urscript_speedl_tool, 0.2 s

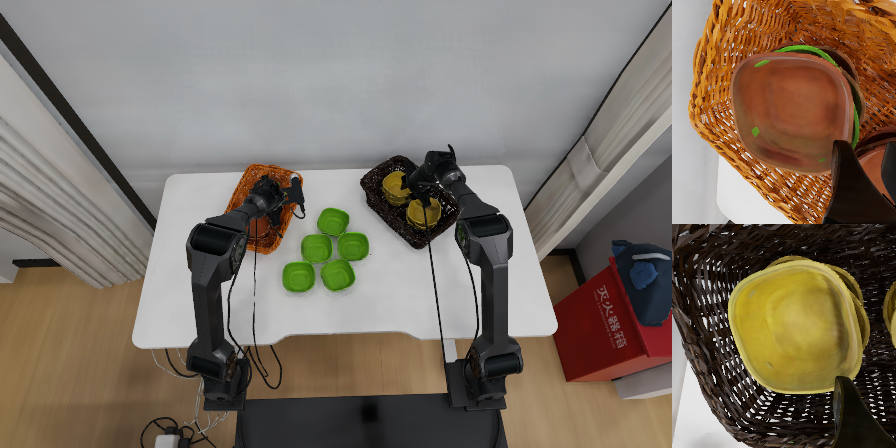R 207 1020 700, -21 95 25, 40 31 -86, 27. L -198 1023 666, -14 87 47, 24 49 -84, 22. Camera 1152, -1 87 50, 100 1 0

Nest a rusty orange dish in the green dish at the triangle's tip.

speedl(in_tool([0.000, 0.000, 0.000, 0.00, 0.00, 0.00]), a=5) # right
rq_move(187) # right
speedl(in_tool([-0.018, -0.009, 0.101, -0.01, 0.05, 0.02]), a=5) # left
rq_move(196) # left
